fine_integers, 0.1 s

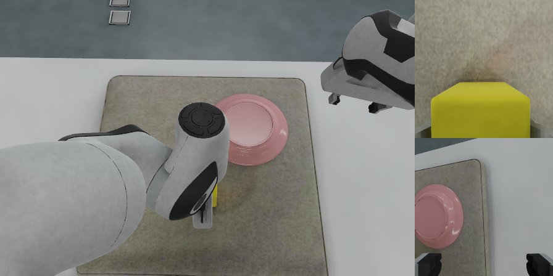R 504 -269 212, 0 26 -97, 1 -97 -26, 77. L 347 23 95, 0 0 -100, 100 6 0, 51. Camera 57 -7 868, 47 4 -88, 8 -100 0
50392,-26921,21184,-28810,-103,1,7659,34689,2284,9452,21529,22840,1,5087

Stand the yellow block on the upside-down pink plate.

50412,-26916,21202,-28810,-102,12,7760,34688,2311,9460,21538,22828,16,4490
